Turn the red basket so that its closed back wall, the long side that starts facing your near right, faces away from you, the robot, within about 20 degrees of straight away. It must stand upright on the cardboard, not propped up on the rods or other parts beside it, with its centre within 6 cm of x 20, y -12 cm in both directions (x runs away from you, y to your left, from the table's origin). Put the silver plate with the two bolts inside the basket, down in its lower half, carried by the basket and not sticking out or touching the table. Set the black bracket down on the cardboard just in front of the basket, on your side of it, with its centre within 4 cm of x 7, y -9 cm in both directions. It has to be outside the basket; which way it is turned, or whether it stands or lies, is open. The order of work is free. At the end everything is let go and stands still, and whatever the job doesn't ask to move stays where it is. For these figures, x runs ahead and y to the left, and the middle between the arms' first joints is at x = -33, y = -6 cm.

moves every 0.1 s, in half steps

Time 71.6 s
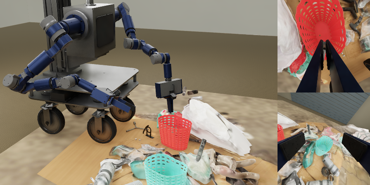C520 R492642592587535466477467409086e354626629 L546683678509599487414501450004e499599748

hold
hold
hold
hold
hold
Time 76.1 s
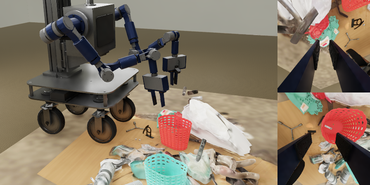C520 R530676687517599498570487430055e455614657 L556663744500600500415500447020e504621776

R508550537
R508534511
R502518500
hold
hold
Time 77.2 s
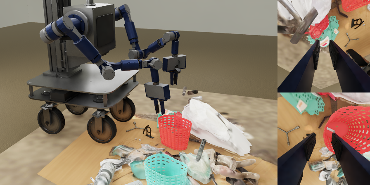C520 R532692690516599498570487430036e457612660 L556663744500600500415500447020e504621776

R509554494
R508550499
R506534499
R506518499
R502508500500500500465
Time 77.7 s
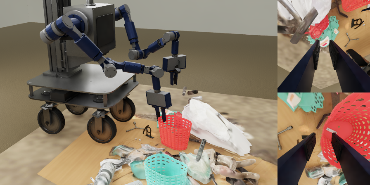C520 R534702689516599497570487430024e460608660 L556663744500600500415500447020e504621776

R500502502500500500465
R498500500500500500488
hold
hold
hold
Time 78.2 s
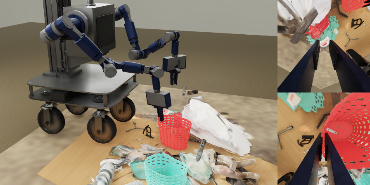C520 R534702689515599497570487430004e459609659 L556663744500600500415500447020e504621776

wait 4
R500472498
R500444498
R488456480500476502497
R479474463498450502497
R480486453496442503497
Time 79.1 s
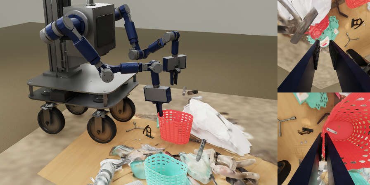C520 R531692684514599500586488450004e456615653 L556663744500600500415500447020e504621776

R477496449496438503497
R483500446496438503497
R488500441496438501497
R496500440496438501497
R500500441496438501497
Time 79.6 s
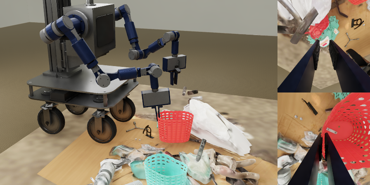C520 R528692670512599505599488509004e454618637 L556663744500600500415500447020e504621776

R506498442496438499497
R512500439496438499497
R521498444498438498497
R525498445498438498497
R530502450495438497497
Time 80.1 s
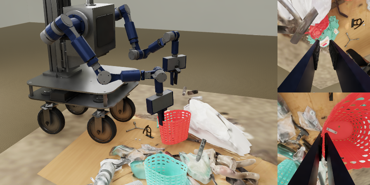C520 R533692655510599508575487565004e458613625 L556663744500600500415500447020e504621776

R537502455497438496497
R532504464498446498497
R531502468498452498497
R523502480500468498497
R516498489500482498497
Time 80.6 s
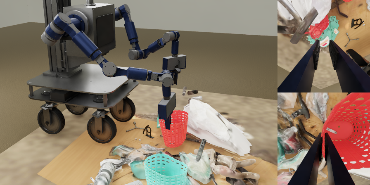C520 R540693646508599510540488591004e465604623 L556663744500600500415500447020e504621776

R506500497500492500497
hold
hold
hold
hold
R504514501
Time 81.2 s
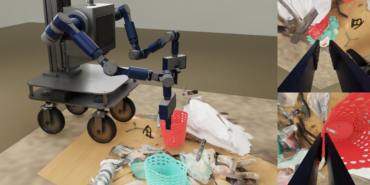C520 R540693646507599510538488592004e466603624 L556663744500600500415500447020e504621776

R506528501
R504530501
R500530502
R502520502
R500512500
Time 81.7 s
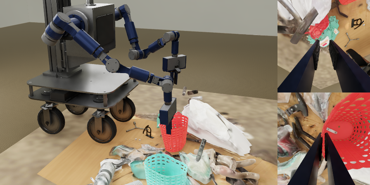C520 R541700646507599510538488592004e469600628 L556663744500600500415500447020e504621776

R498506498
hold
hold
hold
R502500500500500500531
R500500500500500500531
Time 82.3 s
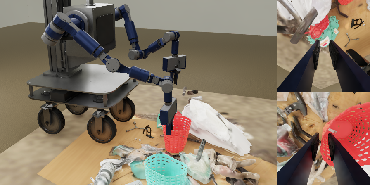C520 R542701646508599510538487592020e469599628 L556663744500600500415500447020e504621776

R498500500500500500514e495508497
hold
hold
hold
R498472498
R495444495
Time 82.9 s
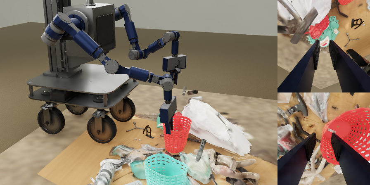C520 R542696646508599510538487592034e467602627 L556663744500600500415500447020e504621776

R477434522498508500500
R464426551496518501500
R448458586494524503500e477530510
R443490607492530501500e482530540
R439504618492532503500
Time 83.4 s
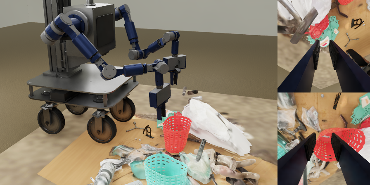C520 R530685665508600504558492581034e461610629 L556663744500600500415500447020e504621776

R441506616494532503500
R444524613496524501500
R444542611496516501500
R453556591498506500500
R466560573
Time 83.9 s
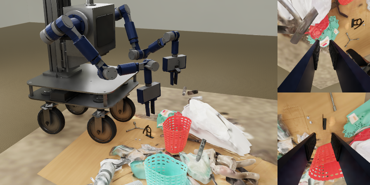C520 R517695693507600499571495571034e457615647 L556663744500600500415500447020e504621776

R476544547
R485526531
R494512513
hold
hold
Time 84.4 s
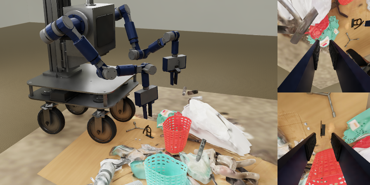C520 R514700698507600499570495571034e455615652 L556663744500600500415500447020e504621776

hold
R499514492496502499500
R497528484493506495500
R498550488495504495500
R499568494
R500564498
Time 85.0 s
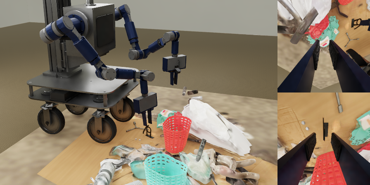C520 R513712696510599496572496569034e454616654 L556663744500600500415500447020e504621776

R500556500
R500538500
R500522500
R500510502500500500466
R500502500500500500466
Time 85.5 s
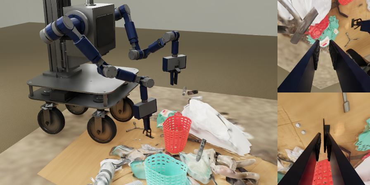C520 R513720696510599496572496569008e455613657 L556663744500600500415500447020e504621776

R500500500500500500489
hold
hold
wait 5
R502480500
R502460498
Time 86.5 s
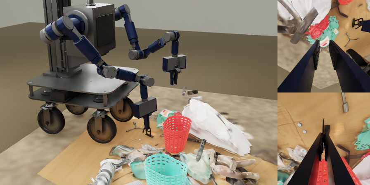C520 R513717696510599495572496569004e455614656 L556663744500600500415500447020e504621776

R512468465498500500497
R527478432496500503497
R528498426
R527514434498500502497
R514526465
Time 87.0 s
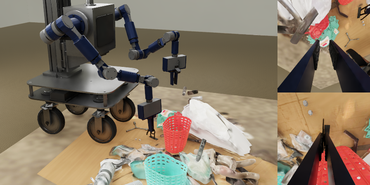C520 R519716681508599493572499569004e457614648 L556663744500600500415500447020e504621776

R506530489
R502522502
R500512500
R500506500
hold
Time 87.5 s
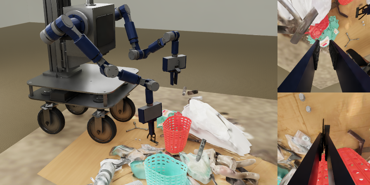C520 R519720680507600493572499569004e459611651 L556663744500600500415500447020e504621776

hold
hold
R500500500500500500529
R500500500500500500529
R500500502500500500512
hold
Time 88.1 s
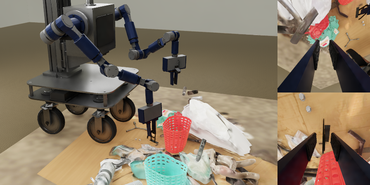C520 R519720680507600493572499569032e459611651 L556663744500600500415500447020e504621776

hold
hold
R500476500
R500454500
R495426497
R497402494
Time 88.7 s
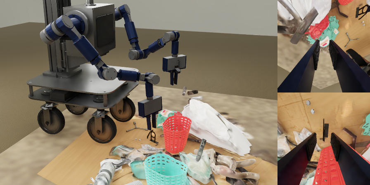C520 R519707680507600493572499569032e457615645 L556663744500600500415500447020e504621776

R494410489
R495420485
R495446485
R499468492
R499486496
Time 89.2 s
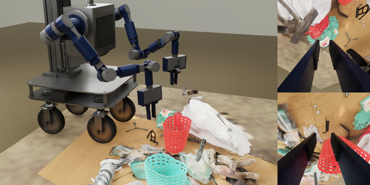C520 R518692677507600493572500570032e457615638 L556663744500600500415500447020e504621776

hold
hold
hold
hold
hold
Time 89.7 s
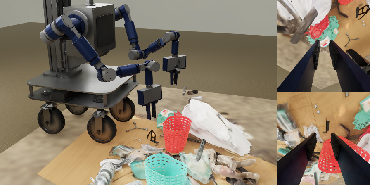C520 R518692677507600493572500569032e457615638 L556663744500600500415500447020e504621776

hold
hold
hold
hold
hold
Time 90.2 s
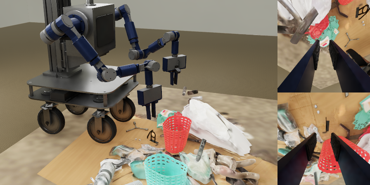C520 R518692677507600493572500569032e457615638 L556663744500600500415500447020e504621776

hold
hold
hold
hold
hold
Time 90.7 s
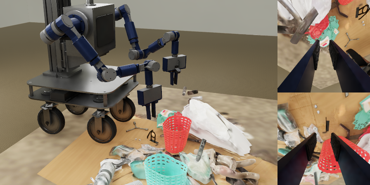C520 R518692677507600493572500569032e457615638 L556663744500600500415500447020e504621776

done
